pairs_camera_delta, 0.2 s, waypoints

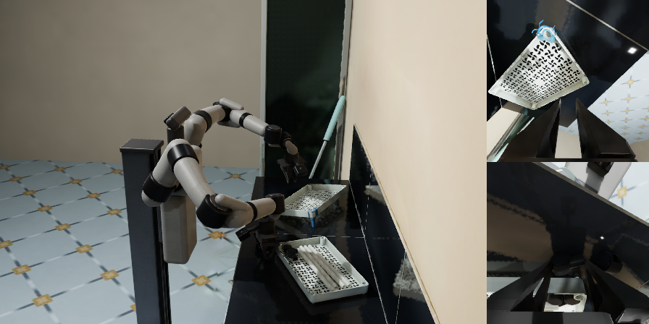R 81 328 1733, -1 94 34, -29 -33 90, 53. L 198 75 1985, 5 89 46, -95 19 -26, 25. Base. Camera 925, 0 -94 -34

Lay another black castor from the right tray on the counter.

R: position x=+3 y=+1 z=-1 rotation rx=-0.5 ry=-0.3 rz=+0.1 grip=+10 | L: position x=-1 y=+0 z=+0 rotation rx=+0.0 ry=-0.7 rz=+0.7 grip=-1 | base forward=-1 left=+0 turn_left=+0.0
